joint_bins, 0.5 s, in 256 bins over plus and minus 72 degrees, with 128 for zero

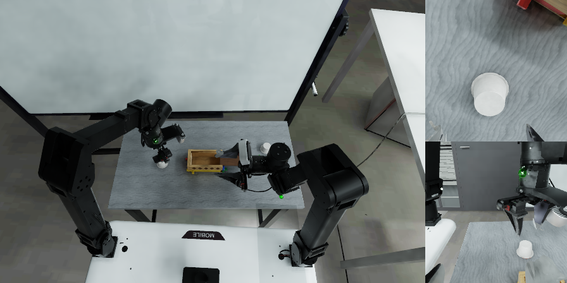R joints 20 105 26 79 -72 0, 236 -39 136, -5 100 -1, 100 5 -2, 59. L joints -22 106 76 -59 -1 36, 312 176 49, 0 0 -100, -84 -54 0, 60. Camera -86 -24 817, 51 1 -86, 4 -100 1

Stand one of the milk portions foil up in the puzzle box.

128 128 128 128 128 128 179 128 135 119 144 128 128 129
